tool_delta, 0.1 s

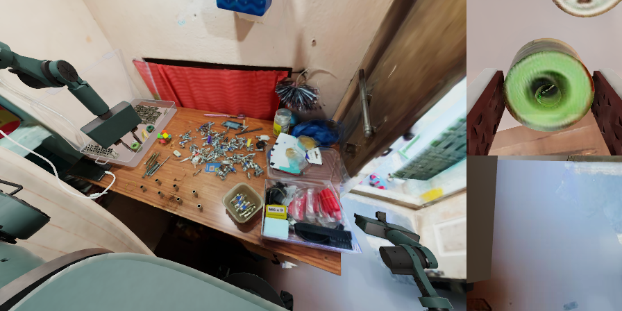R 516 775 183, 20 81 55, 94 -2 -33, 86. L -425 428 393, 1 100 1, 55 -1 83, 35. Base. Head 20 55. Camera 467, -8 80 59, 100 10 0

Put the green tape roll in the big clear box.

R500500500500500500500 L500500504500500500517
